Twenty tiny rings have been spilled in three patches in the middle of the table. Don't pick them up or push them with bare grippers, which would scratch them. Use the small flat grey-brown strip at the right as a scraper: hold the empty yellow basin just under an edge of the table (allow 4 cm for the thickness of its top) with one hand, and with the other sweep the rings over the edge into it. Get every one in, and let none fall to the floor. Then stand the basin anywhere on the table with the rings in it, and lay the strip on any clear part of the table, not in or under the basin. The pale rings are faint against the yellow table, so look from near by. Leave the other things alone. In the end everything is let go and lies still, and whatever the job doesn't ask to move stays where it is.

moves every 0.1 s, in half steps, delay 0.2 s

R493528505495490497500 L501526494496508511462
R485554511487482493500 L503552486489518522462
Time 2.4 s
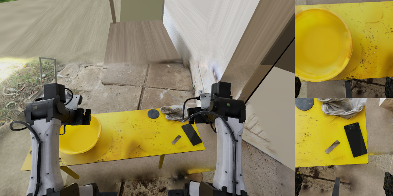C548 R560638347497588547600501505094 L424638345498588547600500504094

R478576516483472493500 L504570480487526532481
R475578522484468491500 L502564480490530539500
R479578524484466489500 L497556483496532542500
R479578524486466487500 L493554484497532544500
R481578525486464487500 L491558486495532544500
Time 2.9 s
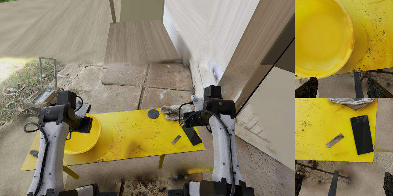C548 R556652349492593535598501518094 L427653342492593536599513489057

R481578523486464487500 L490558488495532546500
R481578523484464487500 L490558490495532546500
R482580521484464487500 L490558490495530544500
R482582519482464486500 L488556489495530544500
R482584517482464486500 L488556489495530544500
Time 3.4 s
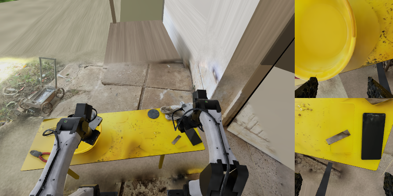C548 R552668353492597522592499538094 L428669337478593531588532466057

R482584517482464486500 L490556490495530544500
R483584515482464488500 L490556490495530544500
R483584513482464488500 L488530498500520533500
R484586509482464488500 L485506503505510524500
R484586507482466488500 L484486509509504514500
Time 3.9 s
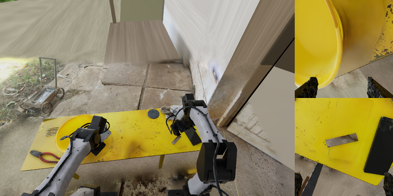C548 R549685356495599509583499556094 L429684333464589528570546446057

R487578505484470489500 L489488506506502509500
R491560502487476491500 L490490498502502509500
R494550499491484494500 L491492496502502509500
R497542495493490494500 L493494496501502506500
R495542493493494496500 L495496495
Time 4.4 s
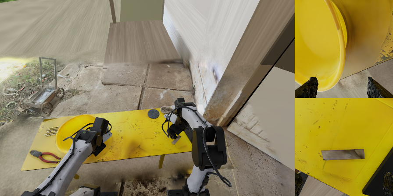C548 R546699359498600502573500568094 L428683335460586532568551447057

R494540491493494496500 L496500497
R496532491495496497500
R496528489495496497500
R496526489495496497500
R496528487493496496500
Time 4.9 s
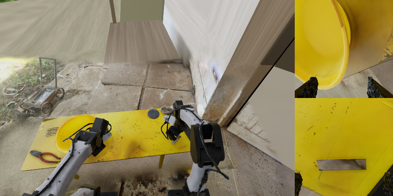C548 R546704360499600502572499569094 L427682335459585532566552446057

R497530485490496498500
R497526485490496498500
R497520485492496498500
R497514483492496498500
R497512483492496498500
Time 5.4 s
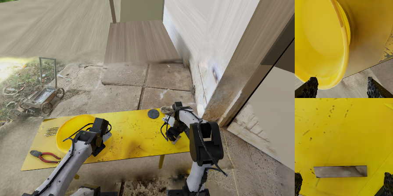C548 R545708361499600503572499569094 L427682335459585532566552446057

R497510483490496498500
R498510481490496498500
R498510481490498498500
R499506484492498498500
R501504486494498499500
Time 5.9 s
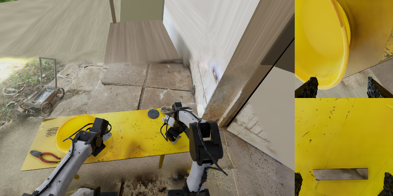C548 R545709360499600502571499570094 L427682335459585532566552446057

R503502486494500499500
R502500488
R502500492
hold
hold
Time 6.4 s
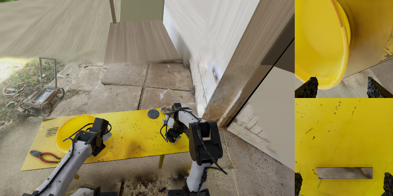C548 R545709359500600499571501570094 L427682335459585532566552446057

hold
hold
R504506501 L494522507
R511512498 L487544516
R511514498 L481558525
R512514502 L480552537505500497500
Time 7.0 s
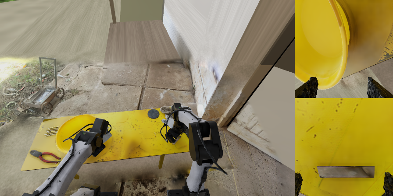C548 R545710358500600498571501570094 L427685333458586530566552445057

R510510512 L487540544511502496500
R509508516508498500500 L491528545513504496500
R509508518508500500500 L494524542511504496500
R511506518508500500500 L494520538509502496500
R509506518508502500500 L495518534509502498500
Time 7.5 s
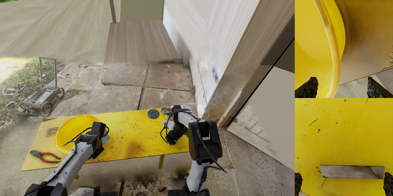C548 R545712355500600496570503571094 L423694335458586529566551445057

R509504518508502502500 L496512528509502498500
R509504518508502502500 L497512526507502497500
R509504518508502502500 L495512525507500497500
R509506518508502502500 L495516525507500497500
R507504516508502502500 L496514522505500497500
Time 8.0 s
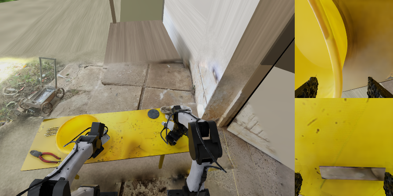C548 R546712356501600496570502572094 L421697338458586530566552445057

R504504511 L498510520507500497500
R500502508 L500504520507500497500
R500500508 L500504518507500497500
R501500506 L501502516505500497500
R501498506 L501502516
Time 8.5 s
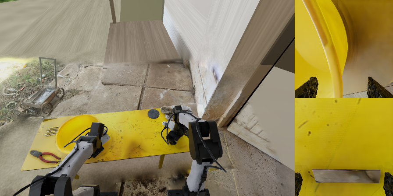C548 R546713357500600498570501571094 L421698338458585531566552445057

R501500504 L500502512
R501498504 L500500510
L500498508
L501498504
hold
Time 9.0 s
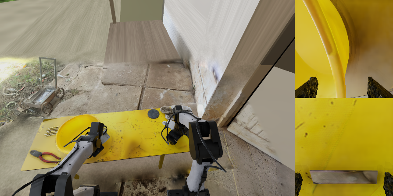C548 R547713358500600499570500571094 L421699340459585532566552446057

hold
hold
R500502502 L500498500500500500460
R500504502 L500498500500500500460
R502506502 L500498500500500500463
R502510500 L500498500500500500482
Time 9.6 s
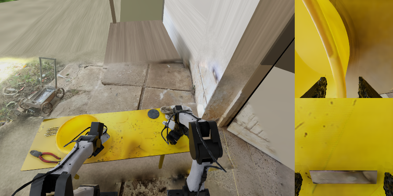C548 R547713358500600500570500571094 L421699340459585532566552446018

R500512498 L500498500500500500493
R500512498 L500498500500500500493
R499510496 L500498500500500500493
R498508498
R499506496 L500490500
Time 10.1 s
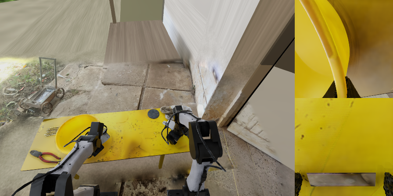C548 R547714358500600500570500571094 L421699340459585532566552446008

R499506496 L500482500
R501506496 L500466500
R500504498 L500454502
L497448504
L495454505507498504493
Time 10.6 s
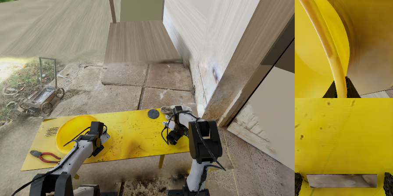C548 R547715358500600500570500571094 L422698340461587530566549444008

L493456503507498504493
L493458503507498504493
L494454507509498504493
L494452509509498504493
L494454507509498504493
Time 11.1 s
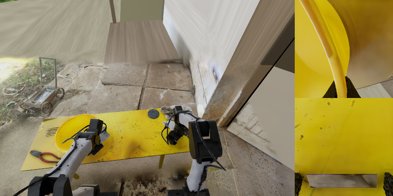C548 R547715358500600500570500571094 L422694339461587529566548443008

L493454507509498504493
L493460507509498504493
L493464507509498504493
L493468507509498504493
L493470507509498504493
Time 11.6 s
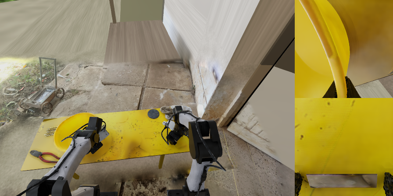C548 R547715358500600500570500571094 L422691340461588529566548443008

L492470509511498504493
L492470509511498504493
L492474509511498504493
L493484507507498506493
L493494503
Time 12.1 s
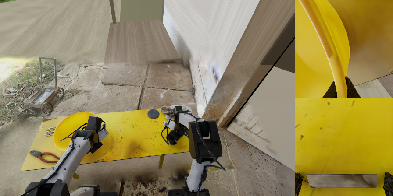C548 R547715358500600500570500571094 L422688340462587532567550444008

L494498501
L496498501
hold
hold
hold
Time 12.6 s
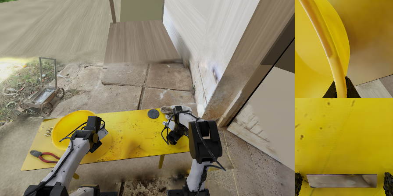C548 R547715358500600500570500571094 L421687340460586532566552445008

hold
hold
hold
R500502500498500500460 L519500477496502497493
R500502500498500500460 L536498454493504496493
R498502498498500500460 L545498438489508496493
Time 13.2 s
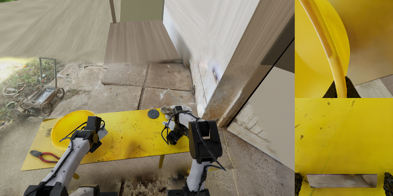C548 R547715358500600500570500571078 L421687340459585532566552446008

R498502498498500500460 L550498424487508495493
R498502498498500500460 L552504415485508495493
L550508416483508494493
L550506414484508497493
L548506412482508496493
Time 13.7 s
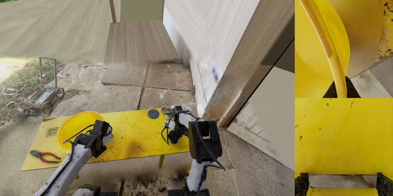C548 R547715358500600500570500571078 L433683332466587537562550439008

L548506416484508497493
R498496498 L543500417486506497493
R498492498 L547496420486508497493
R498488498 L544492425488506498493
R496478497504508501490 L545490428489506496493
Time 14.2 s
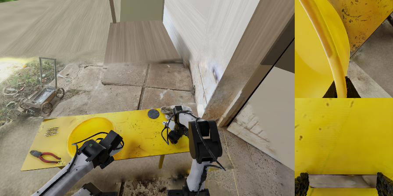C548 R547715358500600500570500571078 L447682319475589537555545429008

R492466498509516504490 L544492425487506495493
R490458498515524505490 L544494425484508497493
R484450501521530506490 L542496425482510500493
R476442509527532508490 L542498425481512502493
R469438520531532508490 L540498424481512504493
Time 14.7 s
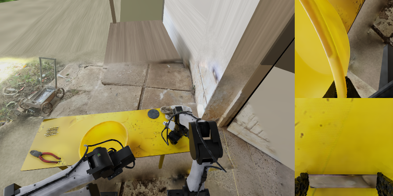C548 R547714356500600500575499566078 L462678309488591540548541422008

R459444520531532510490 L538496424481514504493
R455448520531532510490 L534496423480514508493
R456452518531532510490 L530496424480516510493
R451450521534536511490 L526496424477516512493
R446448524540540512490 L519496424477516512493
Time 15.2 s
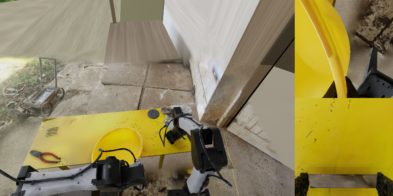C548 R542710356499599511585495552078 L477675296500594535536533413008

R442448527542544513490 L518498422475518511493
R443450529544548513490 L518502422473520513493
R447452532546550513490 L518508422469522512493
R449452532546552513490 L522514423465526509493
R448450536548554514490 L521522427464526507493
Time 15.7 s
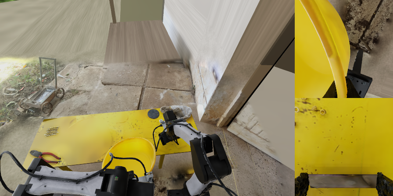C548 R532708355499597526594492533078 L486672283508597524524522406008

R445448538550554514490 L524526431464530505493
R447448538550554514490 L522530439467530503493
R448448536552554517490 L517534446471528504493
R450448537552556517490 L509538455473526505493
R451452533551556519490 L502548462474526507493
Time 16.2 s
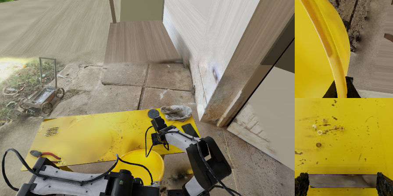C548 R522707356505590542599491508078 L492674274514599508513506401008

R467458530540544514490 L496554469476526507493
R486464528530532512490 L497554473478524506493
R496464528523522509490 L500554482479524504493
R495464525521514508490 L499554484480524500493
R493466523519510508490 L496560491482524498493
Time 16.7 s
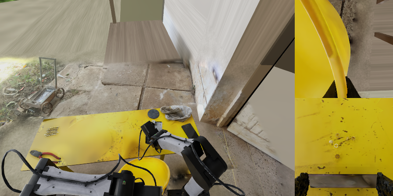C548 R516705357511584554599495488078 L495680271516599498503498400008

R492466521517508507490 L493564494486524497493
R493470517515506507490 L491566504491524496493
R491474513511504504490 L490566510497522493493
R490476508509500504490 L489568514504520493493
R493480507505500503490 L488570518509520494493
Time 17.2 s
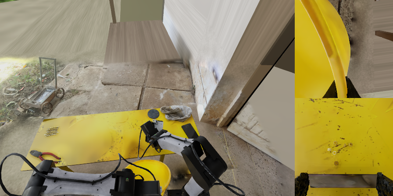C548 R517704359512581557598497483078 L494691275517599496495496400008

R495484505 L493568523516518493493
R495490505 L498568530522516492493
R497494504 L502566533526516493493
R498496502 L503566533530516492493
L509566538534516493493
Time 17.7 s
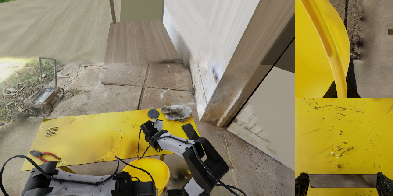C548 R516701360511579560598499483078 L492703279520598504488506401008

L512568543540514494493
R501502496 L517566546546514495493
R501502496 L519560547546514495493
R503504496 L517542538538512495493
R503504496 L509534535531512498493
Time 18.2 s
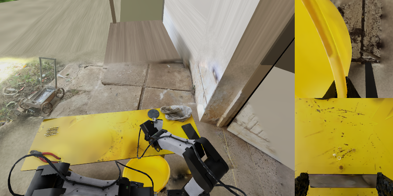C548 R515701361511579560598499483078 L493715285522595522482526405008

R503502496 L504530531529510500493
R503504496 L500532531528510504493
R500502498 L496530528526508503493
R500502498 L495522524522508502493
L490518520518506504493
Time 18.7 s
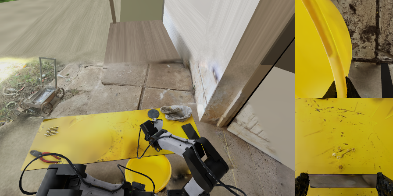C548 R516701360511579560598499483078 L494721288522592532477537410008

L488518520517506506493
L484522519517506507493
L480524518516506509493
L478524518514506509493
L479520514513506509493
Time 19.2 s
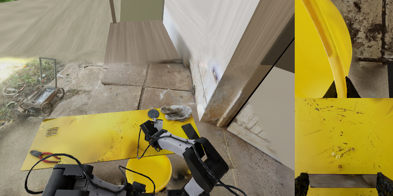C548 R516701360511580559598499483078 L494723290521591536475541412008

L479518512511504508493
L480514510509504508493
L478514510509504508493
L478514510509504508493
L478514510509504508493
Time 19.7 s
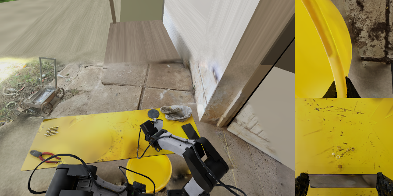C548 R516701360511580559598499483078 L494724290521590538475542413008

L480512508507504507493
L485508503503502507493
L487506502501502506493
L490504500501502506493
L490504500
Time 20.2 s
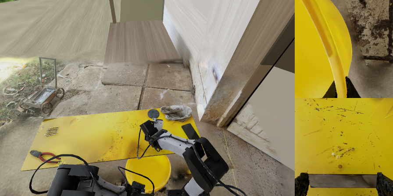C548 R516701360511580559598499483078 L493725291520589540473545415008

L492502500
L492502500
L492502500
L492502500
L492502500
L494502499
L496500499
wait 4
R504500529
R509498559
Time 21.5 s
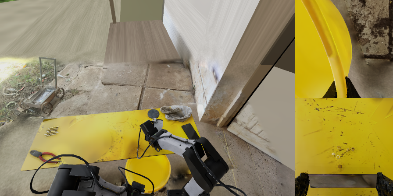C548 R516701360511580559598499483078 L492726291519589540472544415008

R509500567498500500490
R517514577496504499490
R515524578498504500490
R515528578
R514544574502504502490
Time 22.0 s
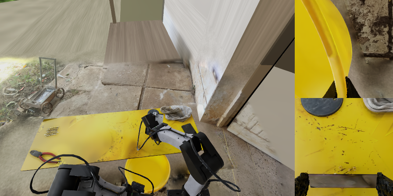C548 R517700372512580559598499480078 L491726291519590540471544415008

R508560571505504503490
R503554554507504504490
R502550521504502503490
R500538492504502503490
R502536472500502500490
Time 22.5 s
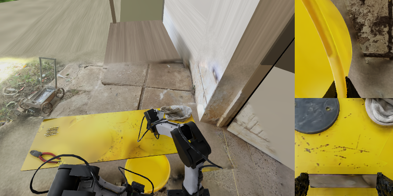C548 R519708381515580558597499477078 L491726291519590540471544415008

R508542453
R500528451
R497510456
R499510447
R501508443498506498490
